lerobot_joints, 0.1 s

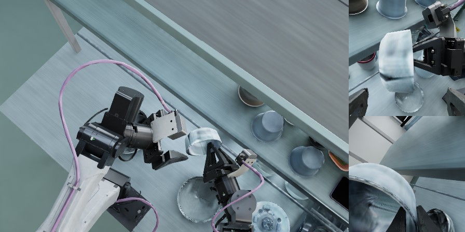R joints 35 71 16 48 -22 48, 254 53 448, 55 83 -11, 49 -42 -76, 9. L joints 14 46 55 -67 48 34, 195 120 520, 52 -63 -57, -64 -73 22, 77. Camera 44 13 1305, 24 20 -95, 64 -77 0
{"right_j1.pos": 34.8, "right_j2.pos": 71.2, "right_j3.pos": 16.1, "right_j4.pos": 48.5, "right_j5.pos": -21.6, "right_j6.pos": 47.8, "right_grip.pos": 10, "left_j1.pos": 14.0, "left_j2.pos": 45.9, "left_j3.pos": 54.8, "left_j4.pos": -66.5, "left_j5.pos": 47.5, "left_j6.pos": 34.2, "left_grip.pos": 86}

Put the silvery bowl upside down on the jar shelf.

{"right_j1.pos": 34.8, "right_j2.pos": 71.2, "right_j3.pos": 16.1, "right_j4.pos": 48.4, "right_j5.pos": -21.6, "right_j6.pos": 47.8, "right_grip.pos": 0, "left_j1.pos": 9.6, "left_j2.pos": 45.6, "left_j3.pos": 51.4, "left_j4.pos": -56.9, "left_j5.pos": 42.8, "left_j6.pos": 25.8, "left_grip.pos": 86}
